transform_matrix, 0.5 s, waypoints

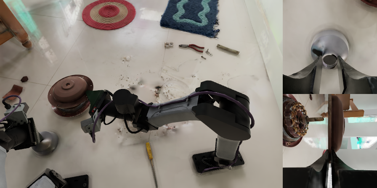R 287 162 196, 44 89 -8, 14 2 99, 4. L 194 401 83, 57 -1 -82, 1 -100 1, 28. Camera -58 17 704, 52 -9 -85, -17 -99 0
right matrix: -0.886 0.142 0.440 0.287 0.447 0.019 0.894 0.162 0.119 0.990 -0.081 0.196; gripper: 0.004
left matrix: 0.823 0.009 0.568 0.194 0.016 -1.000 -0.007 0.401 0.567 0.014 -0.823 0.083; gripper: 0.028

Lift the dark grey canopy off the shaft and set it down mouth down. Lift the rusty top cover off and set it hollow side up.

right matrix: -0.512 0.806 0.298 0.239 0.224 -0.210 0.952 0.150 0.830 0.554 -0.073 0.251; gripper: 0.000
left matrix: 0.826 -0.001 0.564 0.194 0.003 -1.000 -0.007 0.401 0.564 0.007 -0.826 0.083; gripper: 0.000
